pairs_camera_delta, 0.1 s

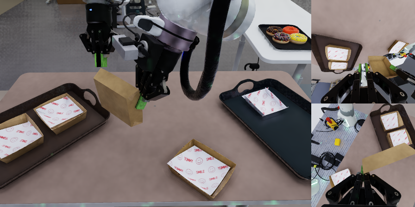R -38 1 568, -39 80 45, -49 -59 64, 2. L -167 -125 684, -1 97 22, 93 10 -36, 16. Camera 564, 0 -75 -66

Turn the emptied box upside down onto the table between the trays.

R: position x=+0 y=+0 z=+3 rotation rx=-0.1 ry=-0.1 rz=+0.5 grip=-1 | L: position x=-2 y=+1 z=-2 rotation rx=+0.4 ry=+0.2 rz=-0.3 grip=-1
